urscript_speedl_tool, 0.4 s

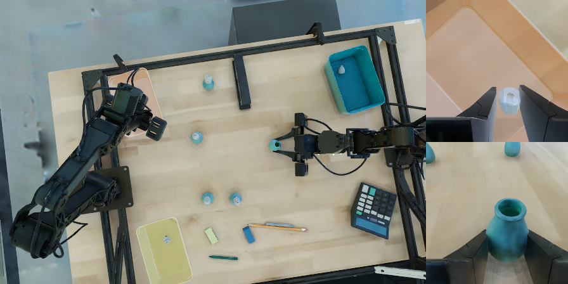R 198 983 51, -88 47 1, 1 0 100, 28. L -214 946 147, 16 93 34, 90 1 -43, 19. Camera 1009, 0 100 6, 100 0 0

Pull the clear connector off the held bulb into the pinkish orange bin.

speedl(in_tool([0.000, 0.000, 0.000, 0.00, 0.00, 0.00]), a=5) # right
rq_move(206) # right
speedl(in_tool([-0.002, -0.001, 0.027, 0.01, -0.07, -0.01]), a=5) # left
rq_move(149) # left
